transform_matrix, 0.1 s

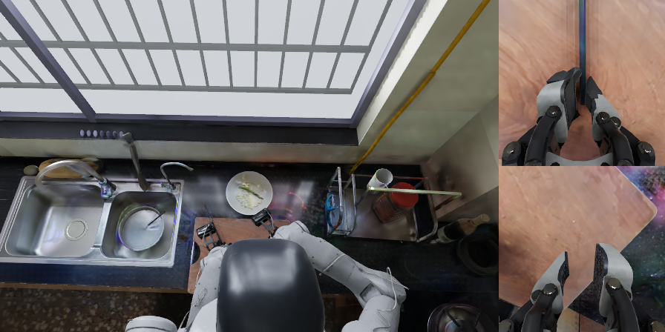R 356 -66 297, 22 17 -96, 61 -79 0, 26. L 331 137 234, 41 4 -91, 45 -88 16, 5. Camera 70 14 1516, 44 2 -90, 3 -100 -1
right matrix: 0.761 0.609 0.221 0.356 0.585 -0.793 0.169 -0.066 0.279 0.001 -0.960 0.297; gripper: 0.026
left matrix: 0.793 0.447 0.414 0.331 0.473 -0.880 0.045 0.137 0.384 0.160 -0.909 0.234; gripper: 0.005

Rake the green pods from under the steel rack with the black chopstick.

right matrix: 0.761 0.609 0.222 0.356 0.586 -0.793 0.169 -0.067 0.279 0.002 -0.960 0.297
left matrix: 0.806 0.452 0.381 0.330 0.477 -0.878 0.031 0.137 0.349 0.157 -0.924 0.233; gripper: 0.001
